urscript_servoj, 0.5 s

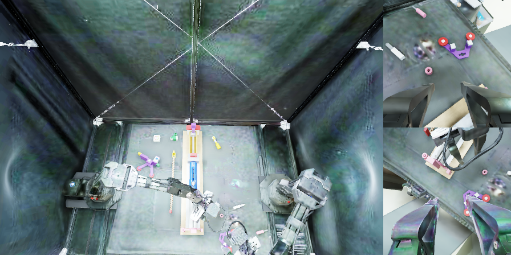R joints 55 3 -1 -36 89 114, -240 -148 273, 34 45 -83, 59 -79 -18, 34. L joints -5 28 -1 -41 31 55, -122 -100 83, -40 -54 -74, -84 54 6, 39. Camera -208 17 1216, 45 -1 -89, 2 -100 2
servoj([0.9573, 0.0511, -0.0255, -0.6337, 1.5521, 1.9891]) # right
rq_move(110) # right
servoj([-0.0858, 0.4831, -0.0190, -0.7108, 0.5422, 0.9599]) # left
rq_move(90) # left

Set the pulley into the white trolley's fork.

servoj([0.9950, -0.0213, 0.0755, -0.5900, 1.5330, 1.9395]) # right
rq_move(116) # right
servoj([-0.1055, 0.5299, -0.0756, -0.5448, 0.5185, 0.7384]) # left
rq_move(95) # left
